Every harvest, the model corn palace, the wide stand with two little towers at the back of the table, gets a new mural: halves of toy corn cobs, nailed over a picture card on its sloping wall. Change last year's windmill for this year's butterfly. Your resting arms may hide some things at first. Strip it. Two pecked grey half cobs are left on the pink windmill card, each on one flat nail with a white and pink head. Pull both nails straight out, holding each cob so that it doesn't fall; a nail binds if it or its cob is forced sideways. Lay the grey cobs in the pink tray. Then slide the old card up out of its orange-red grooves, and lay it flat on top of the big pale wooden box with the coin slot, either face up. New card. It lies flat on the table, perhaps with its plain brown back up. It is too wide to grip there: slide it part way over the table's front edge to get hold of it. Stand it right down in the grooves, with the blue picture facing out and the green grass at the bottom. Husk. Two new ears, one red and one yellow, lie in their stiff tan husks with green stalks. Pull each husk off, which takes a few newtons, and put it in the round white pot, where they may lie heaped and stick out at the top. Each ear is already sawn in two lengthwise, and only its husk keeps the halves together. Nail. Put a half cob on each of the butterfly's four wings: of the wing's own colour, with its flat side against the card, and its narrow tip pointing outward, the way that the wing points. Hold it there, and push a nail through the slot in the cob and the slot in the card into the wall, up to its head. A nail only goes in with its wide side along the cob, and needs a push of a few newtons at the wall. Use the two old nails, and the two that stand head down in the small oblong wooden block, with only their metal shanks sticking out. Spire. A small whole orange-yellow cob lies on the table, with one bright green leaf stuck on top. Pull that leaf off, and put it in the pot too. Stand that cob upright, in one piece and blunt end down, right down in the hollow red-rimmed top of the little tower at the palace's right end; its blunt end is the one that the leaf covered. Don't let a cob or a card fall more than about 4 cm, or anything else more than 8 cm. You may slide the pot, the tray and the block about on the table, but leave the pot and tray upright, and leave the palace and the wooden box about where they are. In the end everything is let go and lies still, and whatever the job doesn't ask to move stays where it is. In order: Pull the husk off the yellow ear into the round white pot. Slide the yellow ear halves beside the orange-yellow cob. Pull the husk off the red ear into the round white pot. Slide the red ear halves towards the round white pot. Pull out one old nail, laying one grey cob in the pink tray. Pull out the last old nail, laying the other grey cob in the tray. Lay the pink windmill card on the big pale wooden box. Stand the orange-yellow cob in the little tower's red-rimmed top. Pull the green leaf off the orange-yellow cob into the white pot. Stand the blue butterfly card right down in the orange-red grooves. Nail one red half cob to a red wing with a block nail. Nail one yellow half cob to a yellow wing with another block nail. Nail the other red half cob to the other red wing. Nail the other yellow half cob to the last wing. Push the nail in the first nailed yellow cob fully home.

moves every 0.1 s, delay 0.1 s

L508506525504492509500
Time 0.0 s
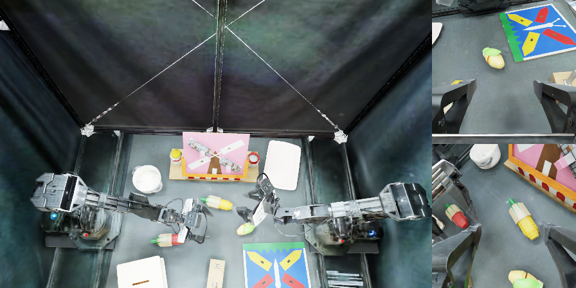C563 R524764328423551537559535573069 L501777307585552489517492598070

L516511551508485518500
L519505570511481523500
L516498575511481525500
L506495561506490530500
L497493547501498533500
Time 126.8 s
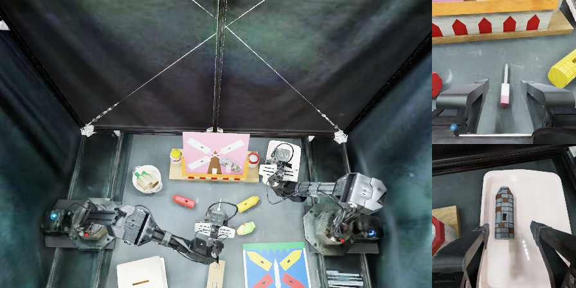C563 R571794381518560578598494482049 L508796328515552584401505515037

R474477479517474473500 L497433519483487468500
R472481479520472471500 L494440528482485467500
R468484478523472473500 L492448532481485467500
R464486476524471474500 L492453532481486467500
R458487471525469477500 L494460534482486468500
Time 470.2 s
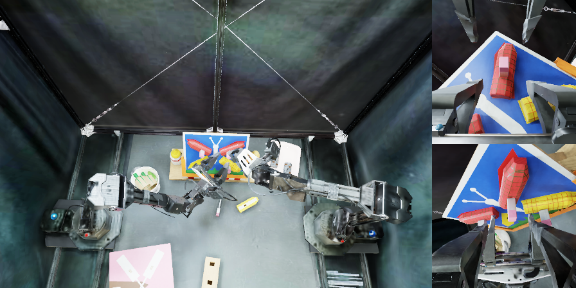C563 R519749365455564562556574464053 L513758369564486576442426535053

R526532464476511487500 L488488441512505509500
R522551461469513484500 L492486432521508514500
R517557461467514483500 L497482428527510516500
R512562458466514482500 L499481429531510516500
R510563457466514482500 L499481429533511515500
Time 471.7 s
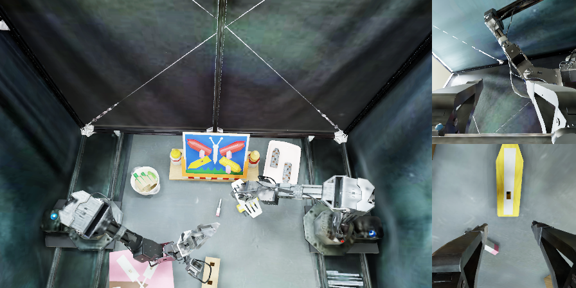C563 R530797332500600500552500414053 L506742301588463529478413457053

R505506500
R505506500 L498501500
R505506500 L498501500
R504505500
R503503500
R502501500
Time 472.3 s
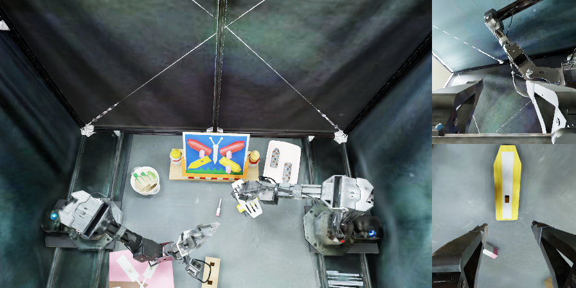C563 R531798332501600499551499414053 L505742301588463529478413456053

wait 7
R500506500
R500512501
R499515500
R499514501
R499512501
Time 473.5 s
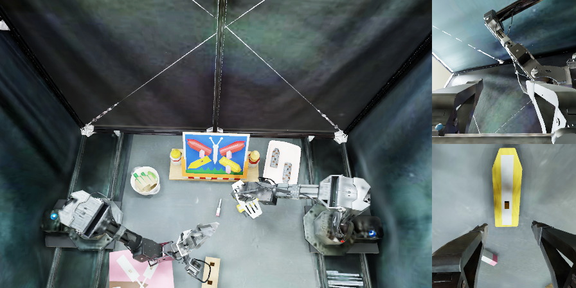C563 R532802332502600499551498414053 L505742301588463529478413456053

R499507501
R499506501
R500507502500501501500
R500508501
R500509501
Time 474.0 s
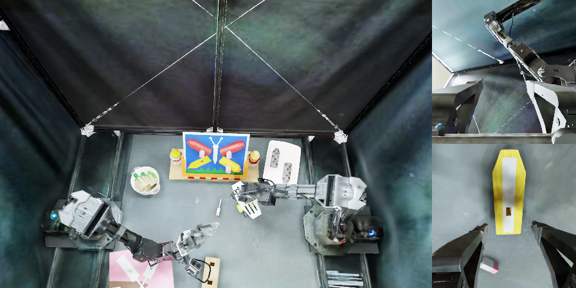C563 R532806332502600499550498414053 L505742301588463529478413456053

R500506501
R499502500
hold
hold
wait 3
R500500500500500500460
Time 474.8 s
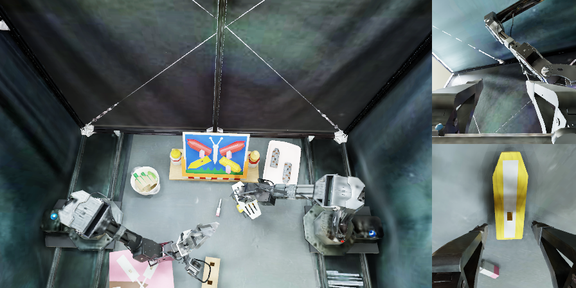C563 R532808332501600499550499413053 L505742301588463529478413456053

R500500500500500500460
R500500500500500500460
R499500500500500500469
R500500500500500500469
R499500500501500500469
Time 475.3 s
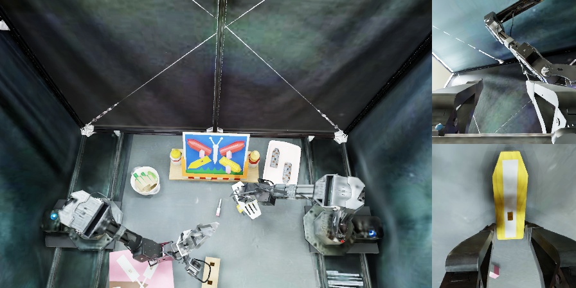C563 R532808332501600499550499413032 L505742301588463529478413456053

hold
hold
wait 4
R499486500
R500472500
R496456500
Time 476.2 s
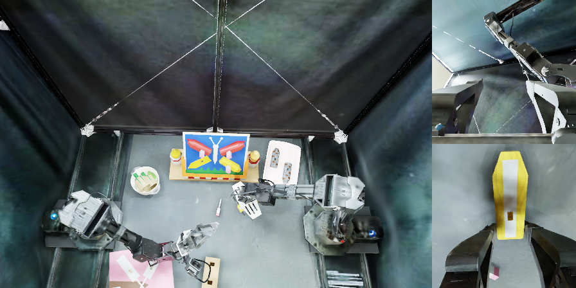C563 R533807333503600499549498413032 L505742301588463529478413456053

R492446501500500503490
R490435497497496505490
R489425494495491505490
R493423485490482507490
R497424479487475508490
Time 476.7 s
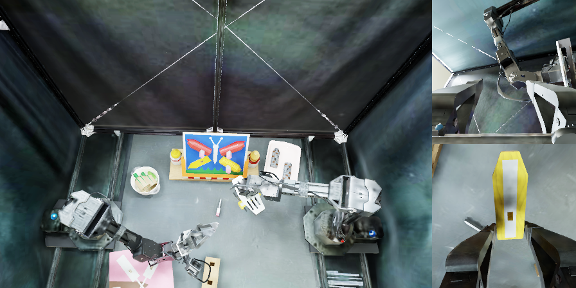C563 R531784330502600495557495418032 L505742301588463529478413456053

R499434475485471510490
R499443474485469511490
R498453474486468514490
R498457474486467516490
R497462476486468517490
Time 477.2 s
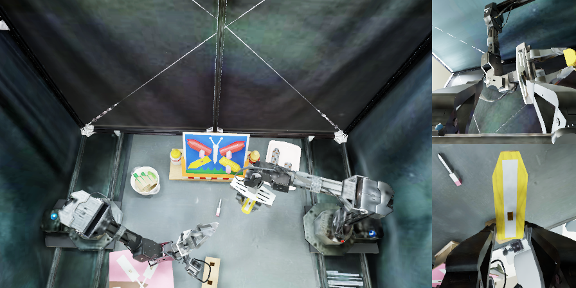C563 R532762320497596472589490456032 L505742301588463529478413456053

R496465477486469519490
R495468478487470521490
R494469480488470523490
R493470481488471525490
R492471482488472526490
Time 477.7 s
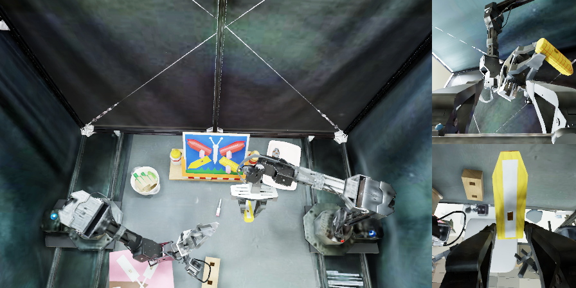C563 R532751310492587451599512505032 L505742301588463529478413456053

R491473483489474528490
R490475485489475529490
R490477486490476530490
R491479487489477530490
R491481489490478531490
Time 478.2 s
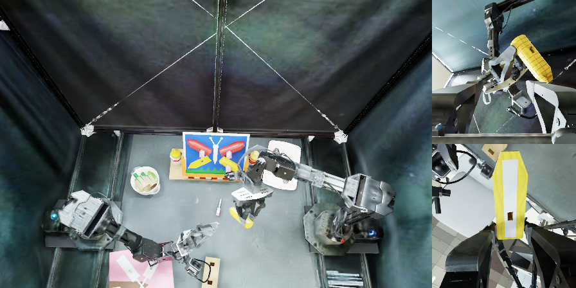C563 R530743304483572433576553538032 L505742301588463529478413456053

R490482489490480532490
R491480491491482533490
R491479492491482534490
R494484495494489523490
R496489497496496511490
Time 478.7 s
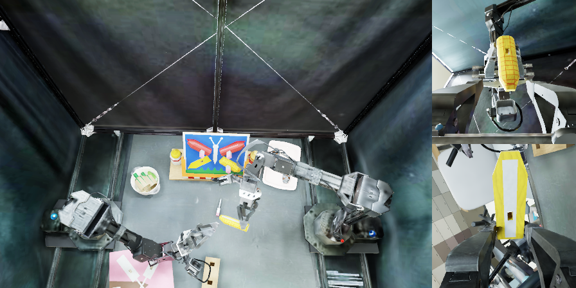C563 R527737300476554419529583547032 L505742301588463529478413456053

R498492498497499504490
R498493498498500503490
R498493499498500503490
R498493499498500503490
R499494499498499503490
R499494499499499503490
R499494499499500503490
R498493499499500504490
R498493499499500504490
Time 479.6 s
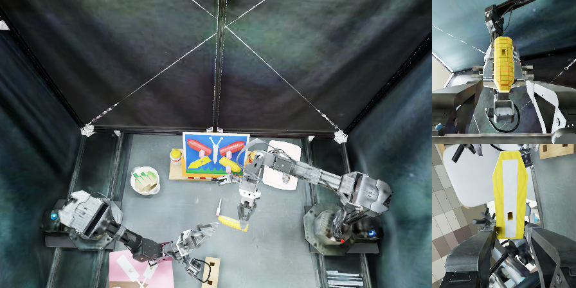C563 R526737300475552418525585546032 L505742301588463529478413456053

R499493499499499503490
R499493499498499503490
R499493499499500503490 L508498503500499499500
R498493499499500504490 L516497504
R498493499499500504490 L515498505
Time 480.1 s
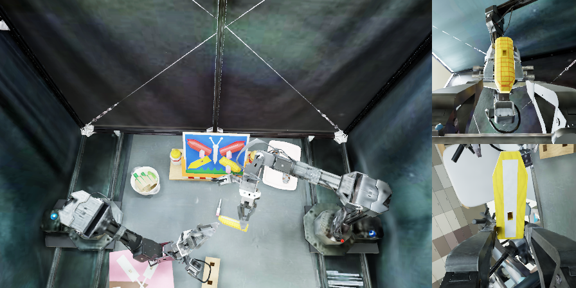C563 R526737300476552418525585546032 L505742301588463529478413456053

R499493499499500504490 L516498506500498499500
R499493499499500503490 L516497505
R499493499499499503490 L516497504501498499500
R499492499499499504490 L511497503
R499492499499500503490 L509498503
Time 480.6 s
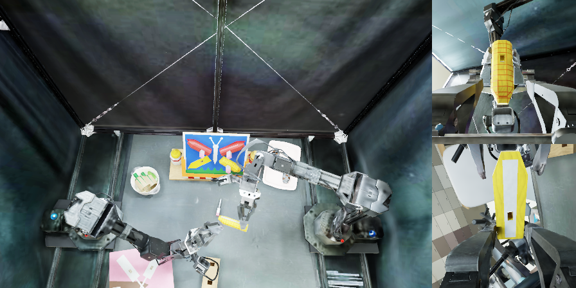C563 R526737300475552418526585546032 L512741303587462530477413456053

R498492499499500504490 L510498503500498499500
R498492499499500504490 L511498503
R498492499499500504490 L510498504
R499492499499499503490 L510497504
R499492499499499503490 L508498504501498499500
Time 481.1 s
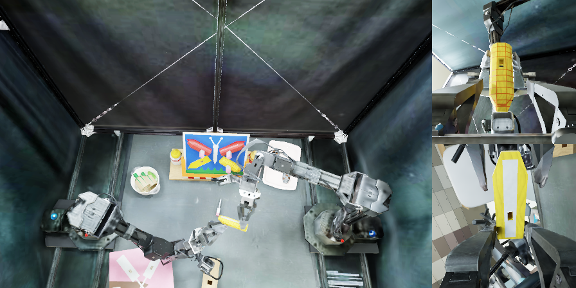C563 R526737300475552418526585546032 L515740303587461531477413456053

R499492499499500503490 L506498502
R498493499499500504490 L504499502
R498492499499500504490 L503499502
R498492499499500503490 L503500501
R498492499499500504490 L503499502
R498492499499500504490 L503498502
R499492499499499503490 L502499502
R499492499499499503490 L503499502
R498492499499500504490 L502499501
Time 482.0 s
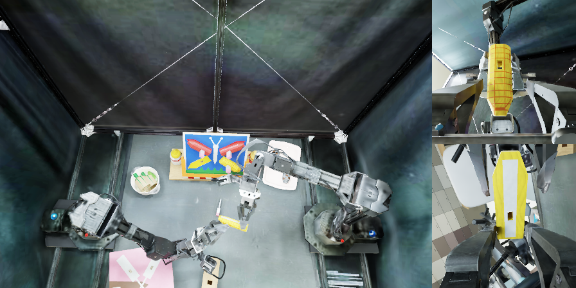C563 R526737300475552418526585546032 L516740304586461532477414455053

R498492500499500504490 L502499502
R498492499499500503490 L503499502
R498492499499500504490 L503499502
R498492499499500504490 L503499502
R499492499499500504490 L502499501
R499492499499499503490 L502499502
R499492499499499503490 L502499501
R499492499499500504490 L502499501
R498492499499500504490
R498492499499500504490 L502499501
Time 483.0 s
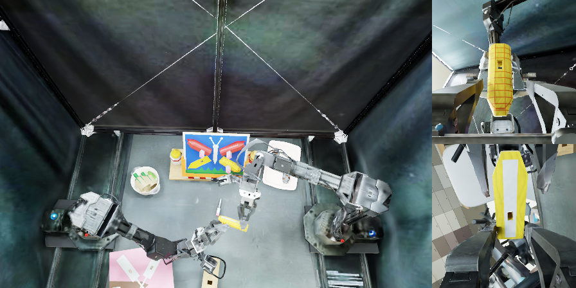C563 R526737300476552418526585546032 L516740304586461532477414455053

R499492499499500504490
R499492499499499503490 L501498501
R498492499499500504490
R498492499499500504490
R498492499499500504490
R499492499499499504490
R499491499499499503490
R499492499499500504490 L500500501500500500460
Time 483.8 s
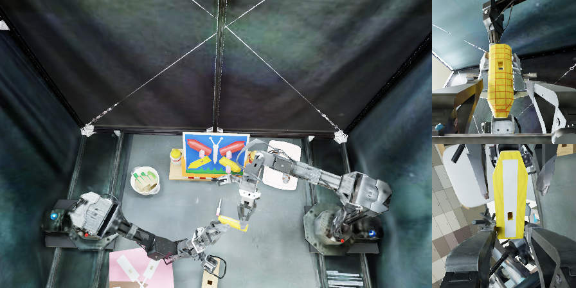C563 R526737300475552418526585546032 L517739304586460532477414455053

R498492499499500503490 L500500500500500500460
R498492499499500504490 L500500500500500500460
R497490499498500504490 L500502501499500500469
R497490498498500504490 L501502501499500500469
R498490498498500504490 L500502501499500500469
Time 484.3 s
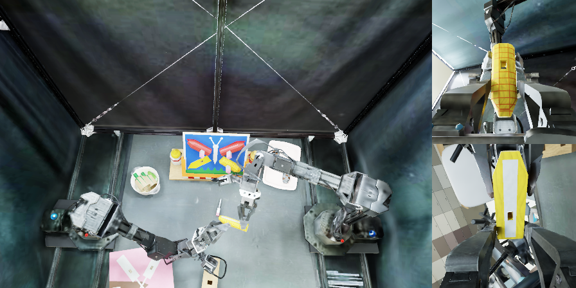C563 R527737300476552418526585546032 L517739304586460532477414454032

R498490498498500504490 L500502501
R497490498498500504490 L500502501
R497490498498500504490 L501502501
R497490498498500504490 L501502500
R498490498498500504490
R497491498498500504490
R497491498499500504490 L500502501
R497491498499500504490 L500502500
R497491498499500504490 L500503501
R497491498499500504490 L500503501
R497491498499500504490 L500503501
R498492498499500504490 L500502501
R498492498499500504490 L501503501
R498493498499499503490 L501503501
R498494499500500503490 L501503501
R499493499 L501503501
R499494499 L501503501
R499494499 L501503501
R499494499 L501503501
R498494499500500503490 L501503501
R498494499500500503490 L501503501
R499494498 L501503501
R499494498 L501504501
R498494499 L501504501
R499494499 L501504501
R499495499 L501504501
R499495499500499503521 L501504502
R499494498499499503521 L501503501
